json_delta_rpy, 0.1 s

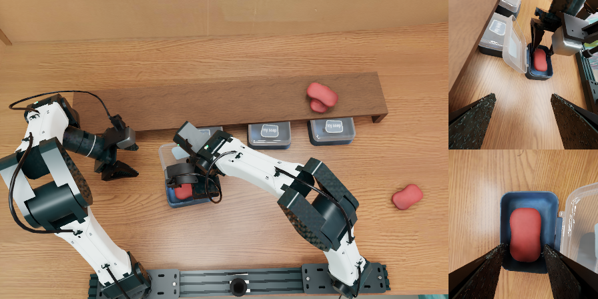R 244 107 39, -12 30 -94, 98 18 -6, 57. L 303 268 94, -12 -73 -67, -94 -14 32, 81. Camera 20 36 903, 35 -1 -94, -3 -100 -1

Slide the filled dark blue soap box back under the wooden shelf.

{"right": {"position": {"x": -1.5, "y": -7.1, "z": 3.4}, "rotation": {"roll": 2.1, "pitch": -0.5, "yaw": -8.4}, "grip": 0.58}, "left": {"grip": 0.89}}
